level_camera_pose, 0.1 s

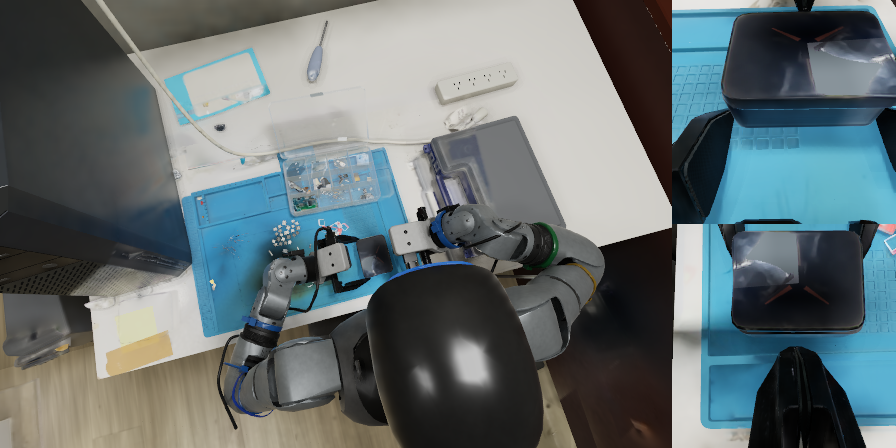R 121 671 93, -55 82 -15, -23 3 97, 0. L 50 699 78, 88 42 20, 23 -1 -97, 76. Camera 709, 0 98 21, 100 0 0
R530668273445582485477503597000 L512675270588542520523499403076

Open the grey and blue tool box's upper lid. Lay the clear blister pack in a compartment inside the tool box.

R531666274443581485476501597000 L512675269588542521523499403054
